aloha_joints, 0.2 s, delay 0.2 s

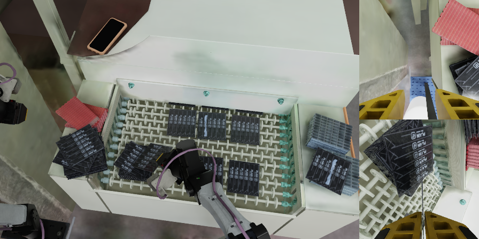R joints 32 70 38 -9 -22 -110, 254 -78 253, 39 68 -62, 28 55 79, 2. L joints 14 77 97 -83 6 12, 273 361 418, 44 1 -90, 0 -100 -1, 29. Camera -147 -201 1213, 51 8 -86, 15 -99 0
[0.239, 1.349, 1.687, -1.456, 0.098, 0.216, 0.31, 0.558, 1.228, 0.656, -0.160, -0.380, -1.918, 0.02]

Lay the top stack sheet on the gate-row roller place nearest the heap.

[0.239, 1.349, 1.687, -1.456, 0.098, 0.216, 0.31, 0.756, 1.541, 1.011, -0.217, 0.289, -1.343, 0.00]
